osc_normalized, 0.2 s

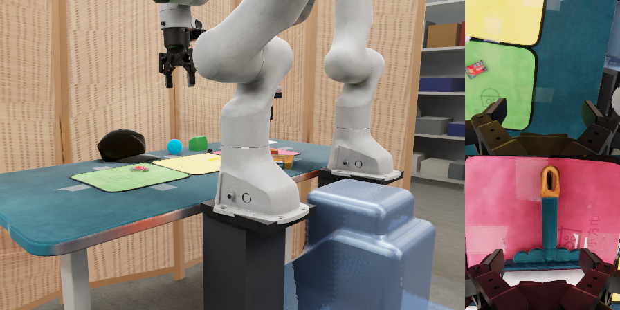R 453 -328 98, 0 1 -100, 1 100 1, 85. L 318 186 282, -4 -2 -100, -99 -9 4, 85. Camera -598 898 288, 69 -70 -18, -71 -70 0

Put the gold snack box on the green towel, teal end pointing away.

[-0.014, -0.105, 0.113, 0.000, 0.000, 0.000, -1.00, -0.023, -0.155, -0.074, -0.006, 0.016, 0.052, -1.00]
